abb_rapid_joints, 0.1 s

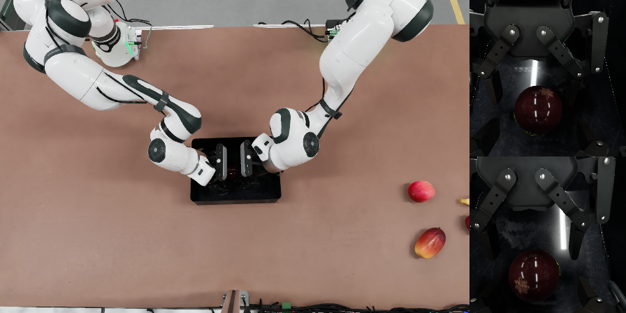R joints 1 60 41 -94 -8 159 -64, 564 -12 32, -1 57 -82, 100 3 2, 89. L joints -24 46 -17 -97 -45 157 94, 555 20 42, 1 -58 -81, -100 -3 1, 90. Camera 846 30 1064, -33 -2 -94, -1 100 -2
T_ROB_R: MoveAbsJ [0.7,59.6,41.2,-93.9,-8.1,159.3,-63.7], vmax, fine, tool0;
T_ROB_R: g_MoveTo 89.2;
T_ROB_L: MoveAbsJ [-24.4,46.3,-16.9,-96.9,-44.5,156.8,94.2], vmax, fine, tool0;
T_ROB_L: g_MoveTo 89.6;

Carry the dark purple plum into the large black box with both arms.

T_ROB_R: MoveAbsJ [0.5,58.6,41.8,-94.6,-7.6,158.6,-63.2], vmax, fine, tool0;
T_ROB_R: g_MoveTo 89.5;
T_ROB_L: MoveAbsJ [-24.1,45.8,-16.5,-97.9,-44.4,157.3,94.9], vmax, fine, tool0;
